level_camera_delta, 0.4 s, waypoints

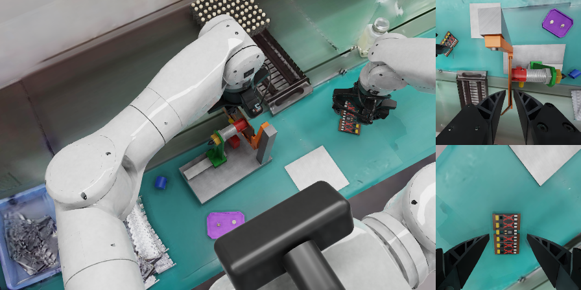R 354 1028 485, 0 100 0, -97 0 23, 69. L 46 885 428, 10 99 6, -83 12 -55, 24. Camera 1071, 0 93 36, 100 0 0

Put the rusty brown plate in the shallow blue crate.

R500500500500500500498 L498518503501500502499
